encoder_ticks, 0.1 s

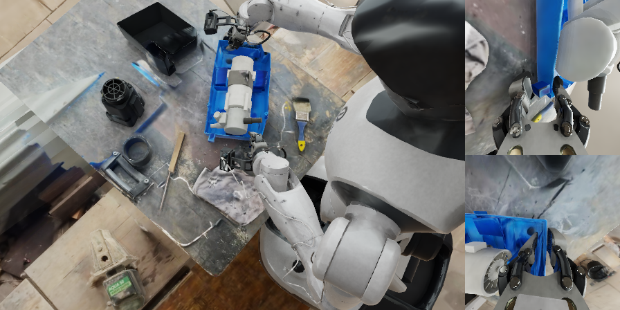R joints -45 -65 67 -52 -55 -23 61, 554 -292 51, 33 25 -91, 41 -91 -10, 17. L joints 94 -85 -55 -96 26 32 -21, 324 -30 41, 51 -49 -71, 33 -65 69, 39. Camera 163 372 1278, 15 -25 -96, -87 -49 -1
1537,1306,2809,1461,1421,1790,2743,17,3119,1081,1421,952,2345,2410,1812,39

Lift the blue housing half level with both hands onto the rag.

1535,1320,2830,1401,1444,1805,2780,0,3118,1088,1427,892,2353,2444,1795,0
